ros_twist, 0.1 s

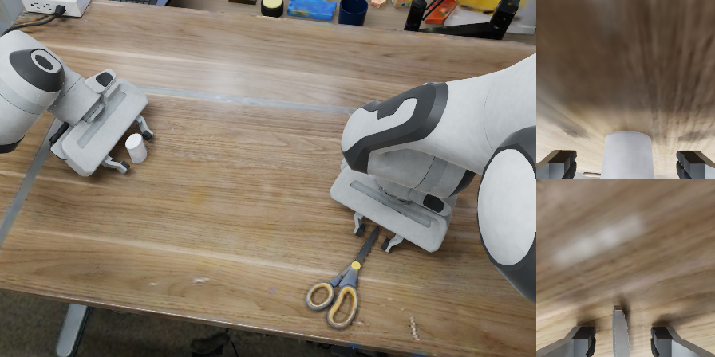R 480 -146 13, -46 22 -86, -43 -90 0, 40. L 596 316 22, -23 -74 -63, 96 -28 -4, 71. Camera 93 -15 794, 52 7 -85, 14 -99 0

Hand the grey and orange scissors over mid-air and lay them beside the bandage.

right_twist: {linear: {x: 0.001, y: -0.012, z: 0.000}, angular: {x: 0.00, y: 0.00, z: 0.00}}
right_gripper: {position: 0.034}
left_twist: {linear: {x: 0.000, y: 0.000, z: 0.000}, angular: {x: 0.00, y: 0.00, z: 0.00}}
left_gripper: {position: 0.071}
